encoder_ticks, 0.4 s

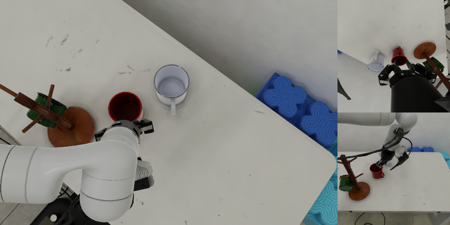R joints 65 103 124 -69 -210 85 116, 508 -10 155, 14 37 -92, -94 35 0, 46. Camera 525 -193 885, 13 20 -97, 84 -55 0
2792,3224,3456,1262,-336,3013,3373,46

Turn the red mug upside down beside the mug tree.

2793,3234,3453,1240,-347,2991,3380,47
